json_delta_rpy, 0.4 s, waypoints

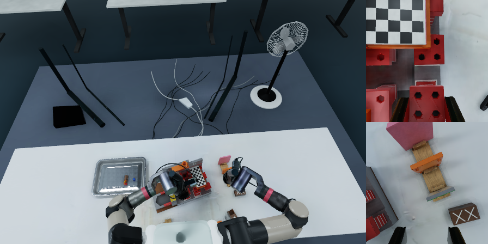R 342 -317 167, 34 0 -94, -23 -97 -8, 46. L 308 -41 108, 2 -41 -91, -96 -26 10, 40. Camera -96 -14 1426, 57 -3 -82, -8 -100 -2

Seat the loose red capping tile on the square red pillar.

{"right": {"position": {"x": -0.2, "y": 0.0, "z": -0.1}, "rotation": {"roll": 0.0, "pitch": 0.0, "yaw": -0.1}, "grip": 0.96}, "left": {"position": {"x": -2.0, "y": 0.8, "z": -5.9}, "rotation": {"roll": 0.1, "pitch": 0.1, "yaw": -0.1}, "grip": 0.00}}
